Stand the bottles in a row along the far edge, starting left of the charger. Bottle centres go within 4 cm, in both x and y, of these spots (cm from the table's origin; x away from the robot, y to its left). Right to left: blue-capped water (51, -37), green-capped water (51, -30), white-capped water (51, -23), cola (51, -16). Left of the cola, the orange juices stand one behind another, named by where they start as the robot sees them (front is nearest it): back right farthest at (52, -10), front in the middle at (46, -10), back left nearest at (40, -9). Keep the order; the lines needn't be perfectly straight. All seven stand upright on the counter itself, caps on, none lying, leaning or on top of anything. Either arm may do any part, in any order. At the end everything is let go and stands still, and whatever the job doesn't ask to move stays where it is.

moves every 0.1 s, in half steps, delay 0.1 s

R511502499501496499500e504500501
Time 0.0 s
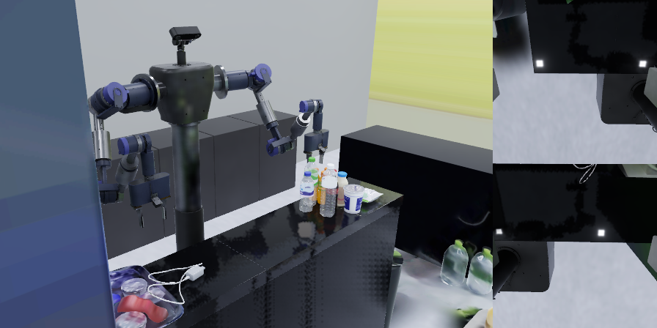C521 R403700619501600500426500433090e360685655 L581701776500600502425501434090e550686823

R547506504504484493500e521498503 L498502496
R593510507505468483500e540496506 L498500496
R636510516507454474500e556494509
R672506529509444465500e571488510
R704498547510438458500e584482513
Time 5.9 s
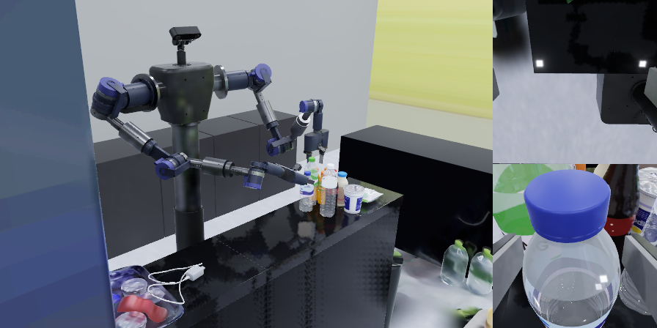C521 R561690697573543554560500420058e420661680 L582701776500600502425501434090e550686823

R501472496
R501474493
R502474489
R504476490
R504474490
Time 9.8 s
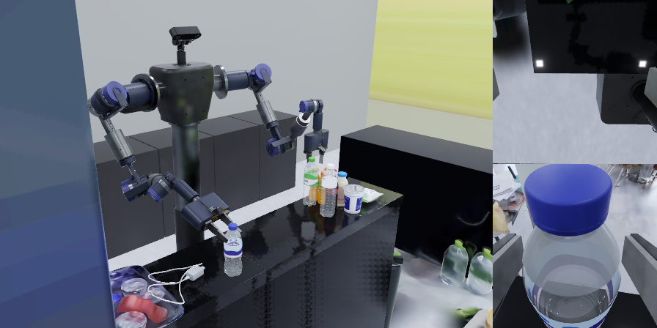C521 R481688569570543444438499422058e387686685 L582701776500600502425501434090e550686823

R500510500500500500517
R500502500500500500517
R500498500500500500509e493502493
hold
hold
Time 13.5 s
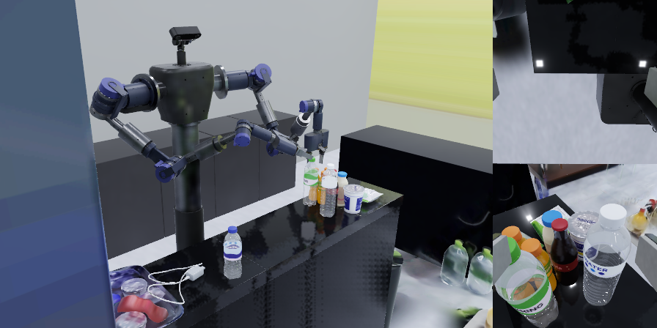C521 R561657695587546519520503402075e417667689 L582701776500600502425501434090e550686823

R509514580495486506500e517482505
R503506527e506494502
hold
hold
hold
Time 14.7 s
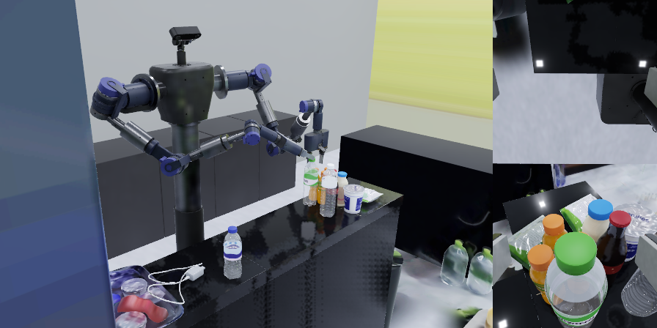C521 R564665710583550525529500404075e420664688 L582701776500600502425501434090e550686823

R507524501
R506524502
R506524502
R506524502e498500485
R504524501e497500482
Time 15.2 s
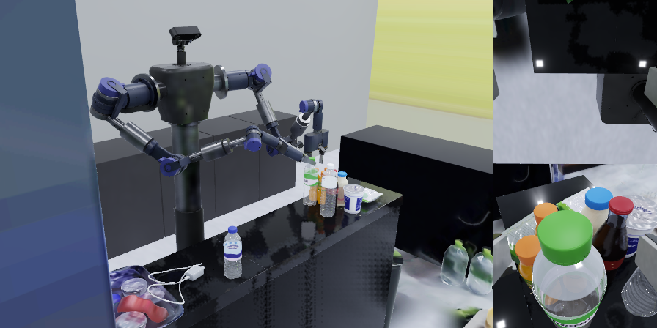C521 R566672710583550525528500404075e419665687 L582701776500600502425501434090e550686823

R506524500
R506524500
R506524502
R506522502
R504520501
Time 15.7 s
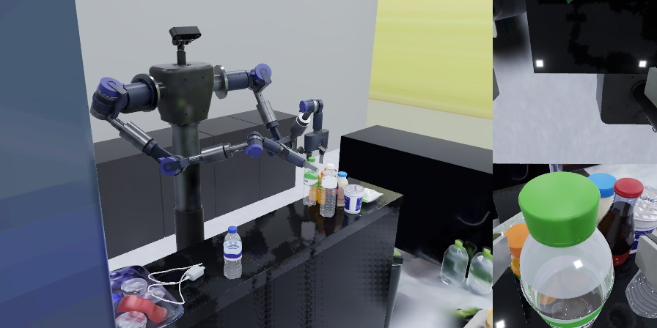C521 R567678710583550524528500404075e418666685 L582701776500600502425501434090e550686823

R501510501500500500460e499500489
R500502500500500500460e499498486
R500500500500500500460
R500502500500500500460
R500500500500500500460
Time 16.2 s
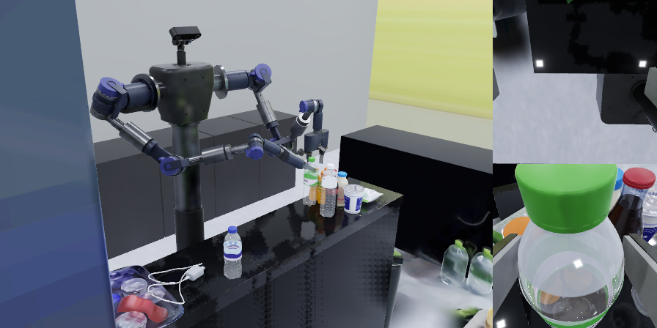C521 R568681711583550525528501404056e418666685 L582701776500600502425501434090e550686823

R499488499
R499476499
R494474500
R493472499
R493474499
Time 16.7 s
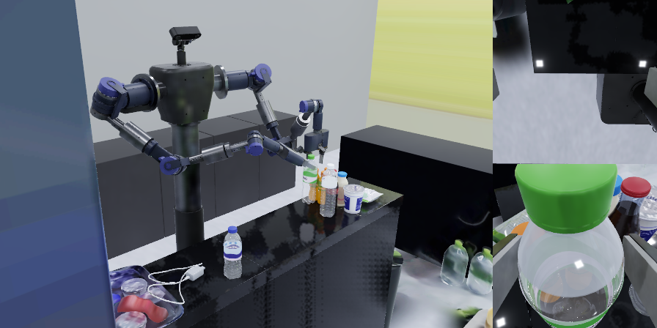C521 R566676711582551525529500404056e419665684 L582701776500600502425501434090e550686823

R491474498
R490474496
R491474498e500496482
R496484499e500496484
R499494499
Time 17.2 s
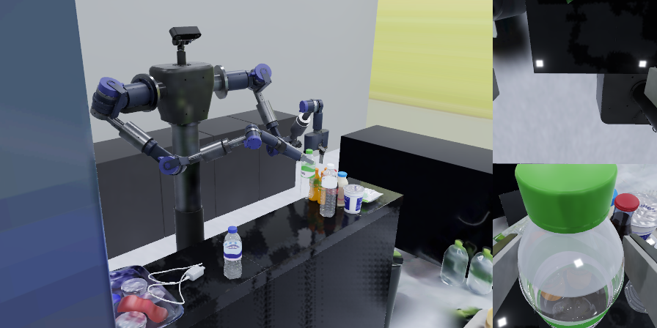C521 R564670710583551525529500404056e419664681 L582701776500600502425501434090e550686823

hold
hold
hold
R500498494500502500490e499500501
R500498473500508500490e496504502
R499498446500516500490e493508502
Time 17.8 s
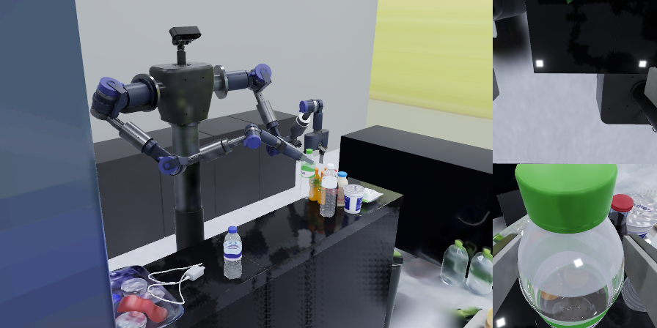C521 R564670708583551522526500403056e418665681 L582701776500600502425501434090e550686823

R495496421499522501490e489510501
R489496394499528501490e486514501
R483496368500536500490e483518501
R471498346500542500490e480518501
R457500326499546501490e477520501
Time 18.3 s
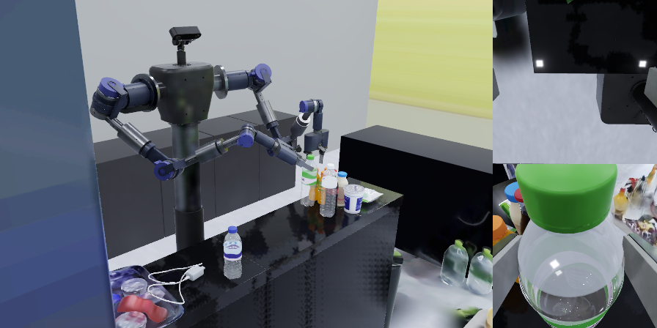C521 R561669681586551500500500400056e415668681 L582701776500600502425501434090e550686823

R440502311500552500490e477520501
R421502302500556500490e476520500
R402506296500558500490e477518501
R384506299500558500490e477518501
R369510313500558500490e477516499
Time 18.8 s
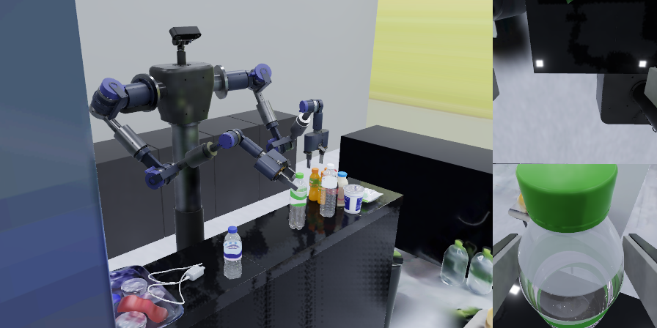C521 R536670623572552453445500416056e408674682 L582701776500600502425501434090e550686823

R360508329500556500490e479516500
R360508353499550501490e480514501
R369508376499546499490e482512500
R388506404499538499490e484510500
R415504433499526501490e490506499
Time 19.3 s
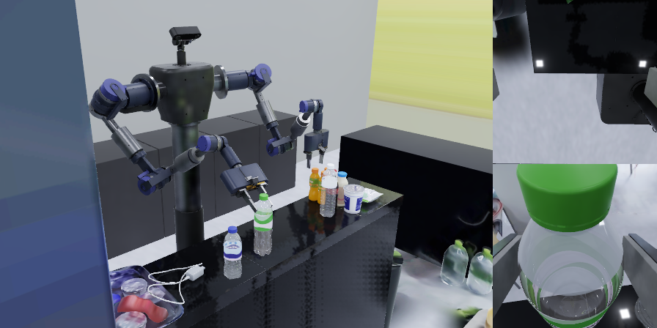C521 R504672587546551427415500447056e403677682 L582701776500600502425501434090e550686823

R450502463499514501490e494504500
R482500490e497502500
R497500497
hold
hold
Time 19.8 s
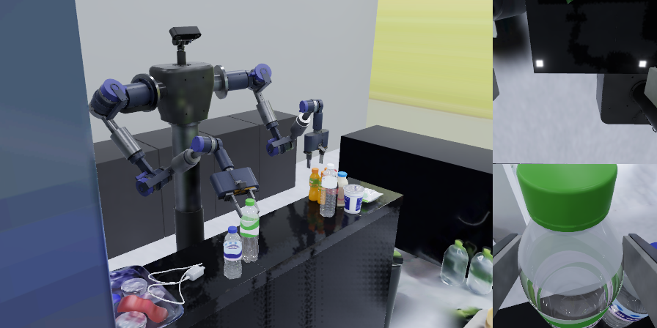C521 R494672580538551423411499455056e402678682 L582701776500600502425501434090e550686823

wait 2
R500510500
R500520500
R500524500
R500524500
R499524501
R499524501
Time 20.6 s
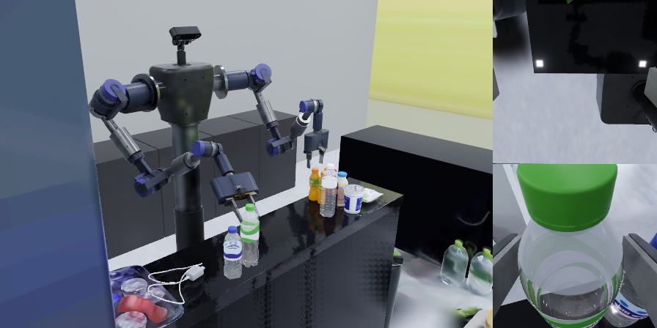C521 R494677580538551423411500455056e400679682 L582701776500600502425501434090e550686823

R499520499e485508490
R500516500e488506487
R499508499500500500520
R500504500500500500520
R500502500500500500512
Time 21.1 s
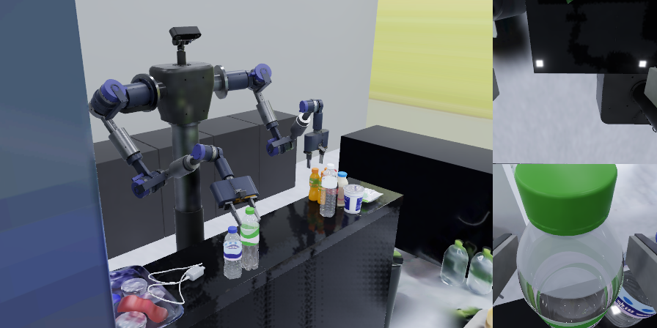C521 R494680580539550422411500455069e398681681 L582701776500600502425501434090e550686823

hold
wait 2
R499490501
R497478503
R498474506
R498474506
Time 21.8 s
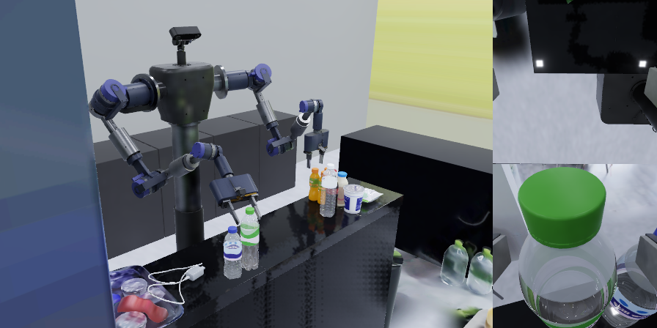C521 R494677580538550422410499456075e398680681 L582701776500600502425501434090e550686823

R499474504
R499474504
R498474506
R498474506
R498474506
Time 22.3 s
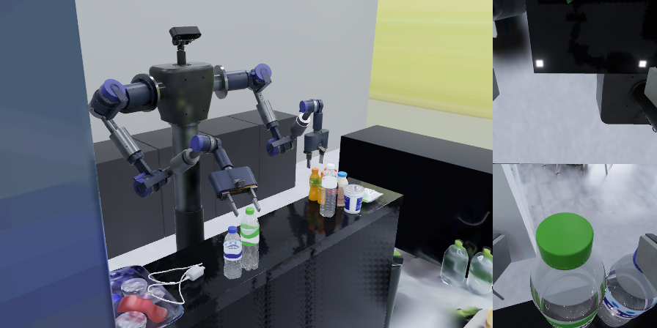C521 R493670581538550422410499456075e400679680 L582701776500600502425501434090e550686823

R499474504e505494486
R499474504e505494483
R499472504
R498474506
R498474506
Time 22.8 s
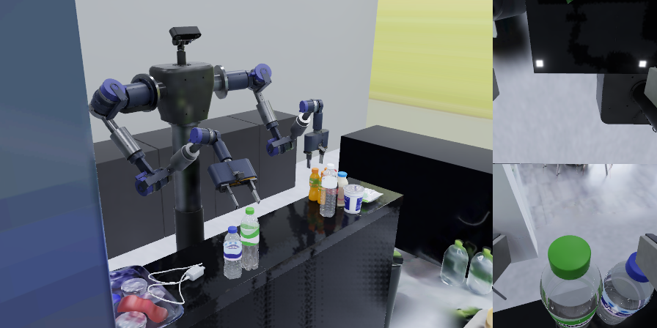C521 R493664582538550422410500456075e402677679 L582701776500600502425501434090e550686823

R499486501
R500496500
hold
hold
R534496519500494500500e509494502
R620486576498474496500e526482504
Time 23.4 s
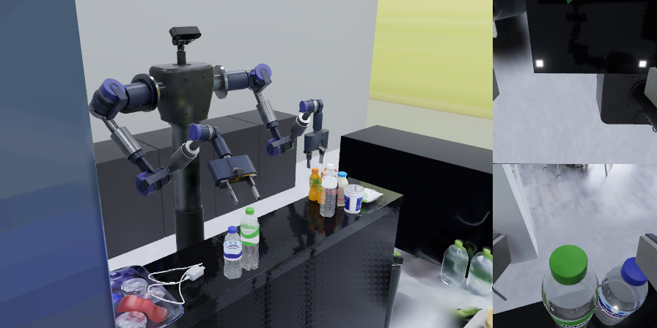C521 R495661584539550423411499454075e405675678 L582701776500600502425501434090e550686823

R712474655497450492500e545468510
R762468729495436490500e560454513
R654478646497462495500e537470509
R642484668497460495500e539466510
R696492758497440495500e558446513
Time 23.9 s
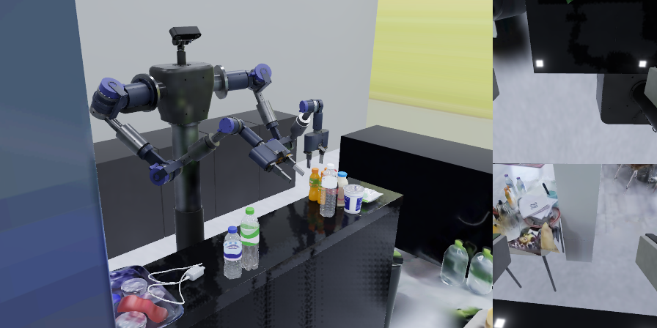C521 R542656625570545444437502423075e415667681 L582701776500600502425501434090e550686823

R617490673497462497500e539462510
R584498646496470499500e535464509
R604516690496460499500e543450511
R581514668497466500500e539454513
R543508591497482500500e525470508
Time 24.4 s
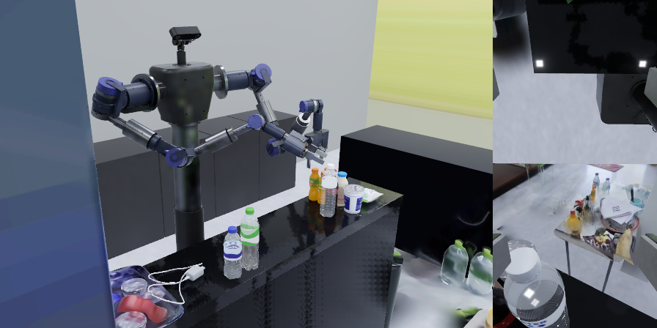C521 R575657677587542475472501404075e426656684 L582701776500600502425501434090e550686823

R515502532497494500500e509488502
R503498505
hold
hold
hold
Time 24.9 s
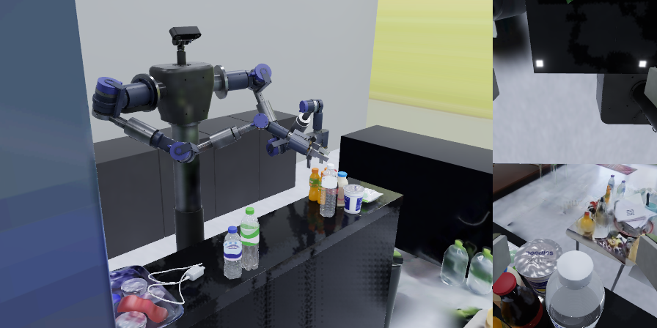C521 R579658684588542478476499403075e428653684 L582701776500600502425501434090e550686823

R501512499
R503522497
R503524497
R504524498
R506524500
R506526500
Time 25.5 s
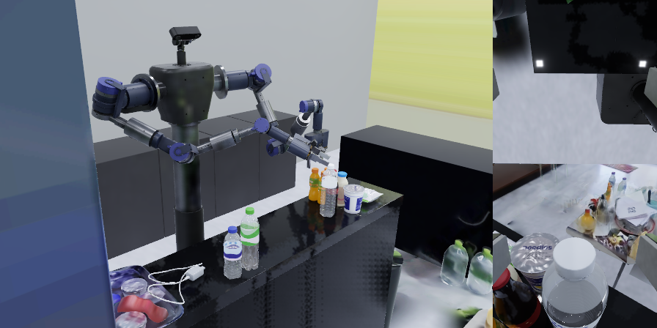C521 R580663684588542479476500403075e428654685 L582701776500600502425501434090e550686823

R506524500
R505524497
R507524498
R506524500
R506524500
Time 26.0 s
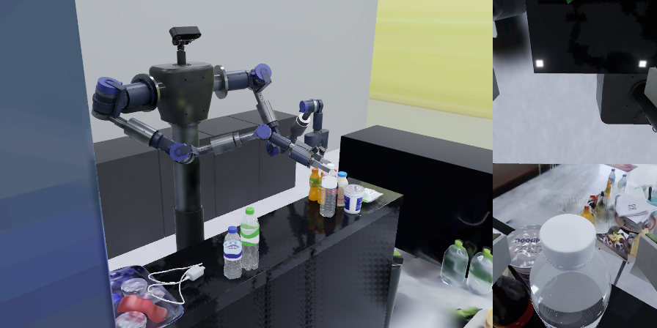C521 R582670683588542478476500403075e427654685 L582701776500600502425501434090e550686823

R506526500
R506524500
R506524500
R506522500
R504518498
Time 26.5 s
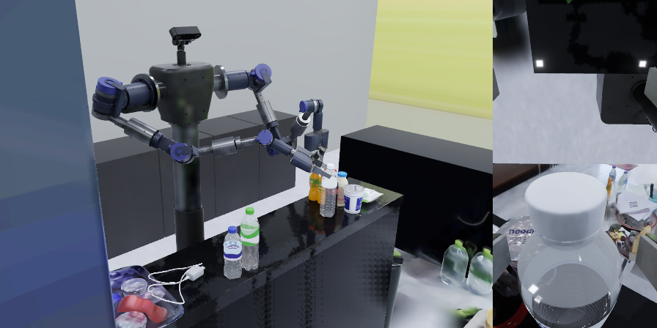C521 R583677683588542478476500403075e428655686 L582701776500600502425501434090e550686823

R503510500500500500460
R500502500500500500460
R500500500500500500460
R500502500500500500460
R500500500500500500460
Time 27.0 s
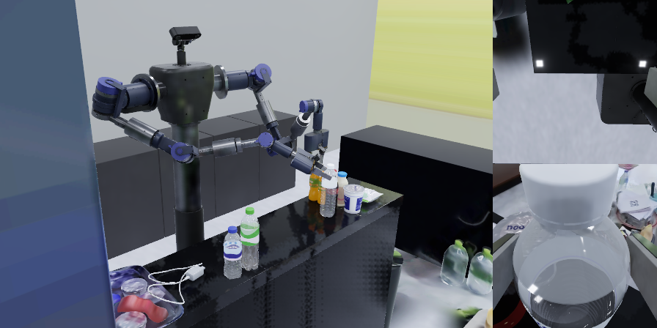C521 R584678683588542478476500403060e428654687 L582701776500600502425501434090e550686823

R500488500
R500478500
R501474499
R501472501e502496507
R501472501e503498508
